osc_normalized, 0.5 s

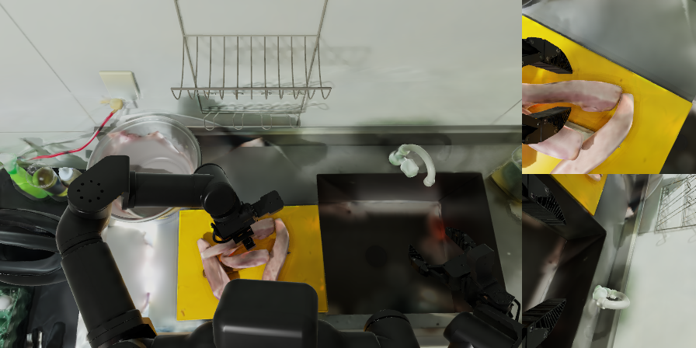R 277 -433 171, 77 32 -55, 39 -92 1, 105. L 309 46 64, 6 -9 -99, -88 -48 -1, 54. Camera 70 20 1239, 34 -2 -94, -1 -100 2

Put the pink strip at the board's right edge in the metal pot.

[0.000, 0.000, 0.000, 0.000, 0.000, 0.000, -1.00, 0.006, -0.013, -0.106, -0.003, 0.005, 0.008, 1.00]
